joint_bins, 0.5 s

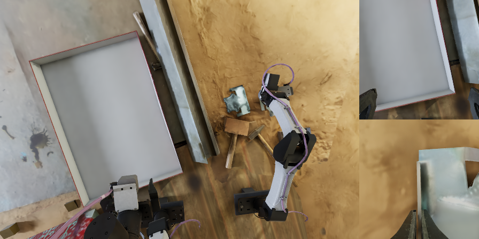R joints -9 168 125 -32 43 67, 523 -433 -7, 7 -70 -71, -99 -13 3, 4. L joints 14 74 89 -80 7 10, 269 276 412, 44 -2 -90, 2 -100 3, 90. Camera 475 166 904, -6 -7 -100, -9 -99 8

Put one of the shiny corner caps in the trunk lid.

139 78 76 141 123 112 0 128 128 128 128 128 128 255
